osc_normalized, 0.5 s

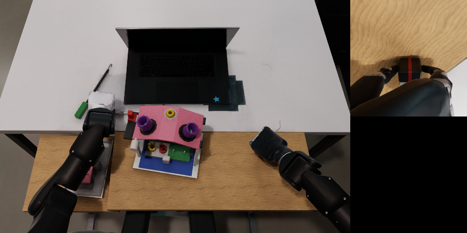R 482 -259 22, 17 -20 -97, 77 64 0, 35, tips 10 90 163, 11 146 178, -5 101 117, -19 108 113, -38 117 110. L 586 251 11, 0 11 -99, 100 4 0, 19, tips 11 105 157, 11 151 161, 26 112 111, 34 109 111, 57 108 108. Camera 133 -19 880, 47 4 -88, 9 -100 0

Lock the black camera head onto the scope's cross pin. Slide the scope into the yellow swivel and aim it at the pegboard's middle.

[-0.001, -0.004, 0.134, 0.004, -0.002, -0.006, 1.00, 0.000, 0.000, 0.000, 0.000, 0.000, 0.000, 0.000, 0.000, 0.000, 0.000, 0.000, 0.000, 0.000, 0.000, 0.000, 0.000, -0.002, 0.128, 0.009, -0.004, -0.003, 1.00, 0.000, 0.000, 0.000, 0.000, 0.000, 0.000, 0.000, 0.000, 0.000, 0.000, 0.000, 0.000, 0.000, 0.000, 0.000]
